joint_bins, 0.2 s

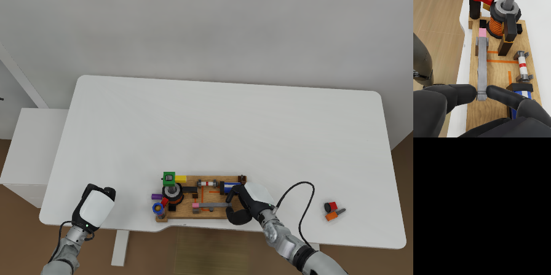R joints -26 -68 63 -15 29 15 -14, 322 -98 98, 6 67 -74, 100 0 9, 12, tips -11 98 187, -10 125 190, -17 98 120, -37 101 116, -58 103 121. L joints -48 81 -119 19 26 26 66, 359 303 89, 75 16 -64, 51 -76 41, 32, tips -6 80 199, -5 127 203, 5 92 124, 26 97 121, 46 101 126. Camera -3 -30 1193, 45 0 -89, 0 -100 0

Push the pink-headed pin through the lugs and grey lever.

128 128 128 128 128 128 128 0 128 128 128 128 128 128 128 128 128 128 128 128 128 128 128 118 131 118 132 154 124 124 98 128 128 128 128 128 128 128 128 128 128 128 128 128 128 128
